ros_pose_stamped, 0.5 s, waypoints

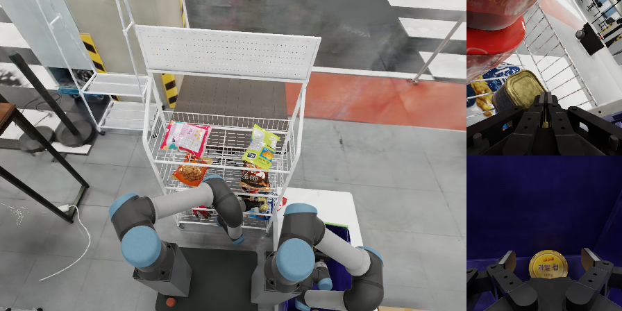R 270 -580 312, 84 -7 -54, -8 -100 0, 85. L 484 -216 455, 40 -81 -43, -43 -58 69, 1. Camera -196 -40 1943, 57 2 -82, 8 -100 3
right_pose: {position: {x: 0.2701, y: -0.5802, z: 0.3119}, orientation: {x: 0.878, y: -0.037, z: 0.477, w: 0.018}}
right_gripper: {position: 0.0846}
left_pose: {position: {x: 0.4838, y: -0.2160, z: 0.4552}, orientation: {x: 0.839, y: -0.103, z: 0.294, w: 0.447}}
left_gripper: {position: 0.0014}

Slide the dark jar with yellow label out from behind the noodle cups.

right_pose: {position: {x: 0.2699, y: -0.5804, z: 0.3119}, orientation: {x: 0.878, y: -0.037, z: 0.477, w: 0.018}}
left_pose: {position: {x: 0.4766, y: -0.2086, z: 0.4524}, orientation: {x: 0.839, y: -0.136, z: 0.272, w: 0.452}}
left_gripper: {position: 0.0000}
